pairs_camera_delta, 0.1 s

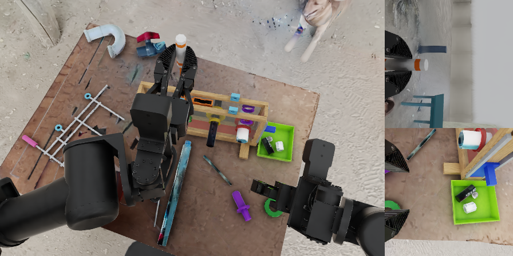R 187 148 787, -15 2 99, 95 29 13, 58. L -22 -136 594, 19 -89 41, 98 18 -7, 18. Camera 845, 0 -39 -92

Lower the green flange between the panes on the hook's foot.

R: position x=+8 y=+17 z=+2 rotation rx=-1.8 ry=+4.6 rz=-2.6 grip=+5 | L: position x=+17 y=-1 z=-13 rotation rx=+0.1 ry=+0.4 rz=+0.2 grip=-18
